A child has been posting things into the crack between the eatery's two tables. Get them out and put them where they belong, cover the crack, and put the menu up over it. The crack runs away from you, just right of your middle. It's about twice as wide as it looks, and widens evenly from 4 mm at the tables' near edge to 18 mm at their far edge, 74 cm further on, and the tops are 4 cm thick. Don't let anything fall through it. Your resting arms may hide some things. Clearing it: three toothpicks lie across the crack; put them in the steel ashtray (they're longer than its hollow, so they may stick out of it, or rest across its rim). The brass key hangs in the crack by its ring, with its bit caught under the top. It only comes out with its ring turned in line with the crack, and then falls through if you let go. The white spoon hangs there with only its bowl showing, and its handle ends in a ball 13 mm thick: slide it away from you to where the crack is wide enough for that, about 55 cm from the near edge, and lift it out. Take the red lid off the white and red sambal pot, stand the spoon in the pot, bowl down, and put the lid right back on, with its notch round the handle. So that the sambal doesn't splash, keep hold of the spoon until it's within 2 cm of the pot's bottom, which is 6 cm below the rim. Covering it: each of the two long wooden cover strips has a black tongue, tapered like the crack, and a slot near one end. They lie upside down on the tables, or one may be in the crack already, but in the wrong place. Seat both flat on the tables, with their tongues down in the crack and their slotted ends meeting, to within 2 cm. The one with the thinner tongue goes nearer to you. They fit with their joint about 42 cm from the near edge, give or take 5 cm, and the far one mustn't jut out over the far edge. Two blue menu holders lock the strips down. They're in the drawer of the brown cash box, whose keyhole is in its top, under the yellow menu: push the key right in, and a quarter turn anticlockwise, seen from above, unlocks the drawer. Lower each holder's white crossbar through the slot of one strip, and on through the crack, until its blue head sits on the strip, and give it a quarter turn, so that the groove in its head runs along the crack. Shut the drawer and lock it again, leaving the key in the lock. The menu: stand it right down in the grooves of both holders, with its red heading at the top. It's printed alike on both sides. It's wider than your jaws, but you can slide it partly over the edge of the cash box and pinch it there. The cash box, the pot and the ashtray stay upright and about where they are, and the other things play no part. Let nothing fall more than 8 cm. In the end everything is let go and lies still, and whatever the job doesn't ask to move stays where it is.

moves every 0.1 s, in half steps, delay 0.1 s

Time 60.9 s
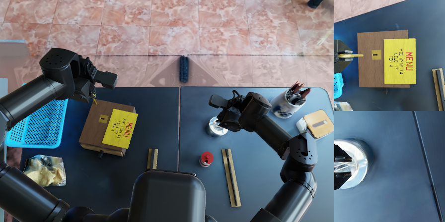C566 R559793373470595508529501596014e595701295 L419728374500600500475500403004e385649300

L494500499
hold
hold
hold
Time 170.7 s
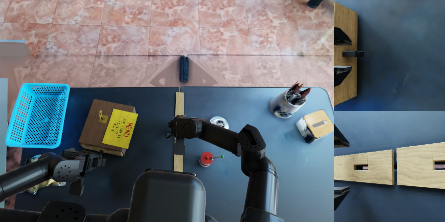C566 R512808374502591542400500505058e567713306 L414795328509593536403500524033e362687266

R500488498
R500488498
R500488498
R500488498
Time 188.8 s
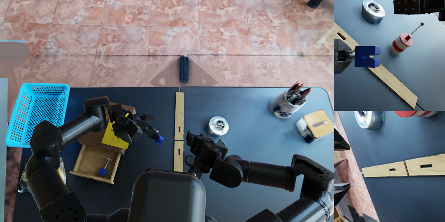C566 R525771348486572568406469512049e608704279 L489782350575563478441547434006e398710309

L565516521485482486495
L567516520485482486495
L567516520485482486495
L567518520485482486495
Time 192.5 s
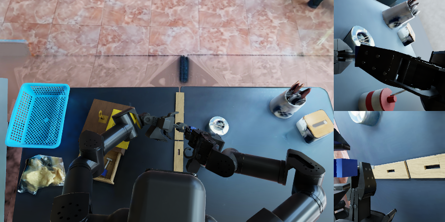C566 R524779356485573567406469513049e603707284 L522789359592537491476537410006e429727308

hold
hold
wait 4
R498500500500498500460
R500500500500500500460
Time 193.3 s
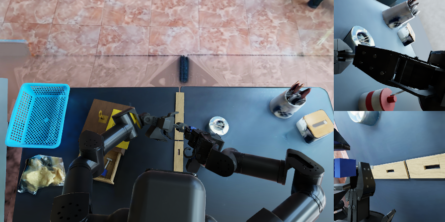C566 R524780356485573566406469512038e603707284 L522789359592537491476537410006e429727308

R500500502500500500462
R502500502500500498475
R502500502500500500475
R502500502500500500475
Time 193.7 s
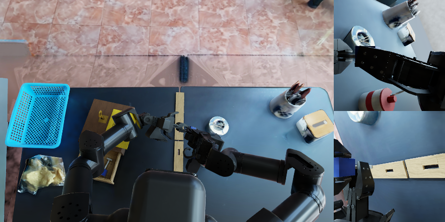C566 R523780356484573566405469512025e603707284 L522789359592537491477537410006e429727308

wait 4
L500500500500500500515
L500500500500500500515
L500500500500500500512
hold
hold
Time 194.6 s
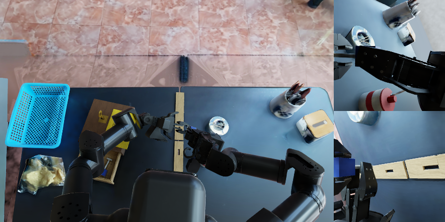C566 R524780356485574566405470512025e603707284 L522789359592537491477537410019e428727308

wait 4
L490496502
L480492502
L456484504500502502500
L440476503503504504500
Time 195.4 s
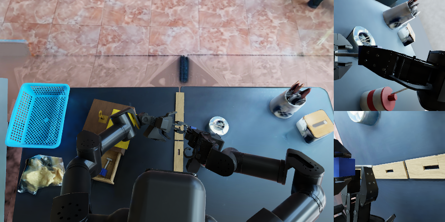C566 R524780356485574566405470512025e603707284 L518787360592537491476537410019e424726308

R500498500 L440478503503504504500
R493502505497500496490 L443484486510512508500
R487506508496498491490 L438490473517522513500
R485504509497496494490 L458492481512516510500
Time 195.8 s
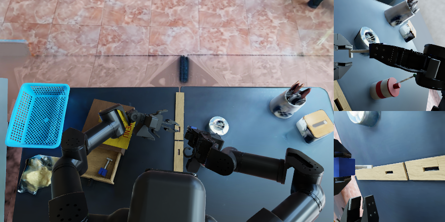C566 R523780357487575565405473512025e601707286 L505784358589543487467542415019e413721309

R476510514494494489490 L460494479512516512500
R467518522490492477490 L446496469517524517500
R469508520493492485490 L456496484512516512500
R466510526493492483490 L462492480512518512500
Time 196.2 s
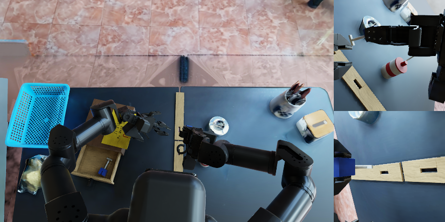C566 R518783360492579560402483509025e594707293 L496783355583552482454546424019e405716309

R461524531487490472490 L447494467517524517500
R460512524492492481490 L456494482512516512500
R477522518496496491490 L460494479512518510500
R488548512494496489490 L446496469517524515500
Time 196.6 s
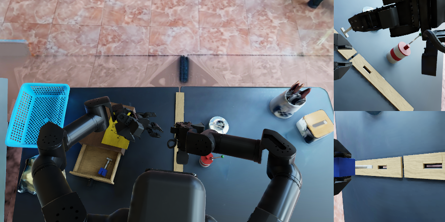C566 R513787364500583555400496505025e584707301 L487782350575561476440548436019e399711308

R487538506495496493490 L456496484512516512500
R492516499 L460492481512516512500
R498504498 L446496469517524517500
R497504496 L458494481512516512500
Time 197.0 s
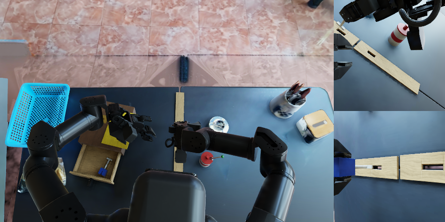C566 R512792365502585553400500504025e581708302 L476781346564572474427547451019e393706307

R497502496 L462492480512516510500
R497502496 L444496472517524515500
R497502496 L456496480512516512500e476470492
R495502497 L462494479512516512500e476470492
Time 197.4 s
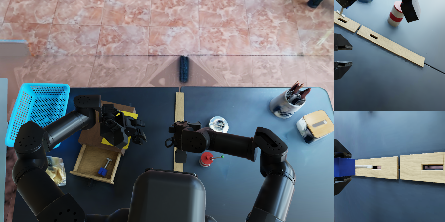C566 R512792365502585553400500504025e580708302 L468780342555579474418545464019e387701304

R495502497 L444494473517522517500
R497502496 L456496482512516512500
L460494479512518510500
L444494472517524517500
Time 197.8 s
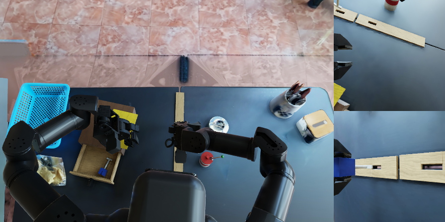C566 R512792365502585553400500504025e580708302 L459779338545586476411541480019e382696301

L458494481512516512500
L464494478512516510500
L444496473517522515500
L458496481512516512500
